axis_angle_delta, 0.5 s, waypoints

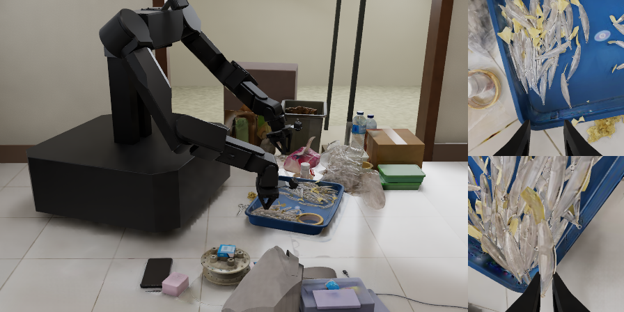R 439 -62 82, -9 19 -98, 43 -88 -21, 10. L 421 259 177, 34 -3 -94, -25 -97 -6, 28. Camera 904 -1666 876, -32 88 -34, 94 34 0

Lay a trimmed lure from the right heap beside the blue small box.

right position: -1.3 -14.0 -1.2; rotation: -0.26 0.02 -0.97 23.7; gripper: 0.3
left position: 0.0 0.0 0.0; gripper: 3.0
